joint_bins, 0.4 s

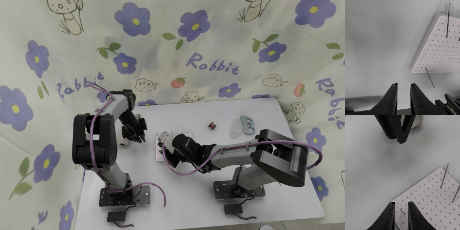R joints 62 79 21 20 2 7, 165 70 89, 40 68 -61, 83 -56 -9, 12. L joints -6 95 59 -68 17 -17, 218 160 93, -25 -27 -93, 26 -94 21, 13. Camera -149 37 898, 52 -2 -86, -6 -100 -1

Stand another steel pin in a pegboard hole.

118 128 165 67 119 161 37 128 128 128 128 128 128 35
